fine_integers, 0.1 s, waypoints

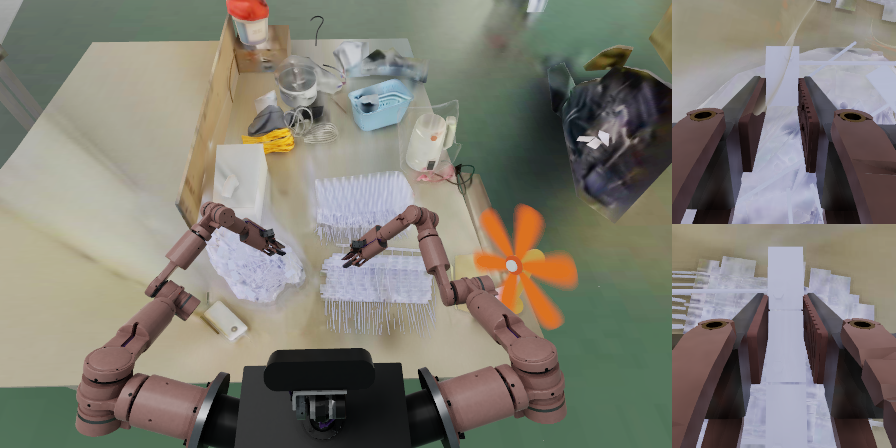R 502 -73 102, -4 59 -81, 100 6 -1, 18. L 555 162 106, 8 -53 -84, -98 -18 2, 18. Camera -138 -23 1267, 57 -1 -82, -2 -100 0
50188,-7270,10211,-18010,-19013,-5827,1838,55543,16248,10618,20814,-17291,5869,1819

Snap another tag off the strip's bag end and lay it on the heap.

50167,-7200,10245,-18003,-18984,-5827,820,59072,28789,13223,22134,-16575,5810,562
